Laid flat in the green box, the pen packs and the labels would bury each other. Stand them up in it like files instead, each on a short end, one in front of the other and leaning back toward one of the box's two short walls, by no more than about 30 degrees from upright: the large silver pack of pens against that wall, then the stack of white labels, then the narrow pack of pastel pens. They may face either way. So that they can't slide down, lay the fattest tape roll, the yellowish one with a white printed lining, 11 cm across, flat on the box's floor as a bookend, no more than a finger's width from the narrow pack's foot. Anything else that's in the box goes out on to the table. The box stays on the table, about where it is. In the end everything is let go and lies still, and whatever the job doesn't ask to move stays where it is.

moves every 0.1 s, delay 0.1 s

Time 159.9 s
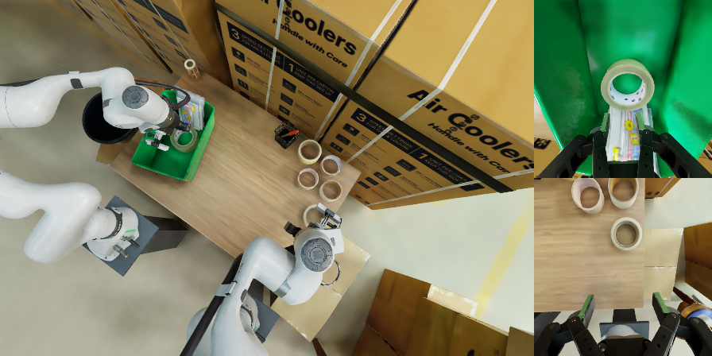C580 R535741242506599509583500444085e462638146 L417768347508599510406504533041e300677305

L482421480499500506500
L483423480498500505540
L485424480498500505540
L487433483497500504540e499485481
L490441484497500503532
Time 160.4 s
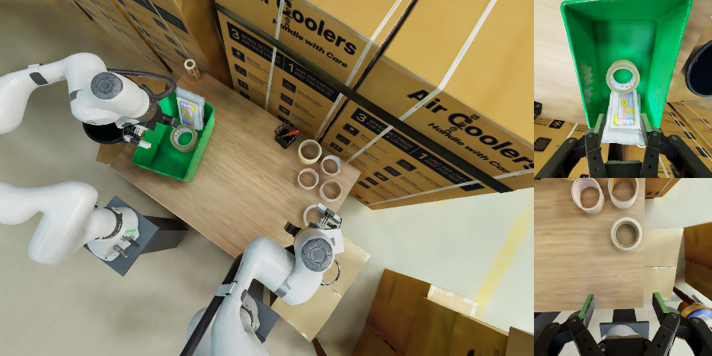C580 R535741242506599509583500444085e462638146 L413738341506599513405502532059e296670294

L492463489496501503523
L493481492496501503515
L495495494496501503507
L496500494495501503500
L496500494495501503500
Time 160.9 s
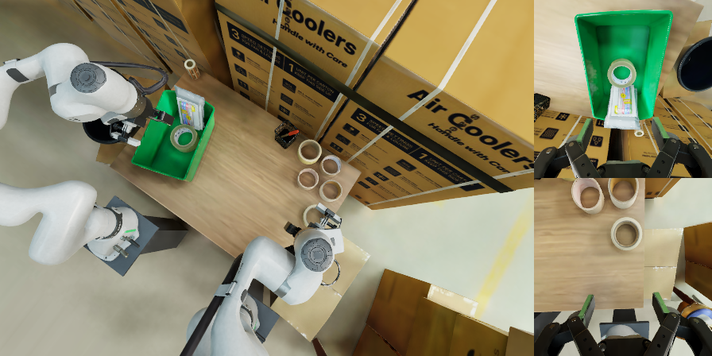C580 R535741242506599509583500444085e462638146 L411726339506599514405501532086e295668290

L496500494495500503500
L497500496497500503500
hold
hold
L503499500
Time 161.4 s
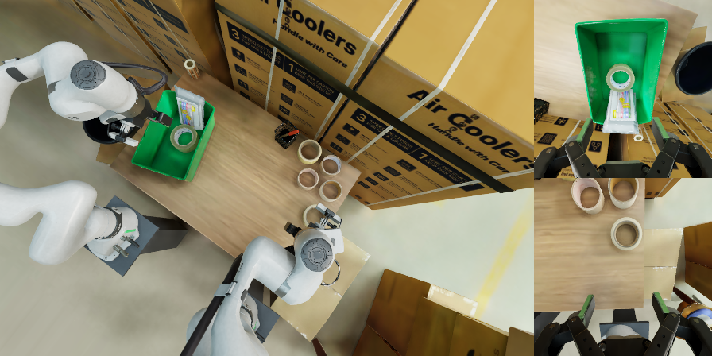C580 R535741242506599509583500444085e462638146 L410726337504599510405501533086e295668290

L503500501
L502500501
hold
hold
hold
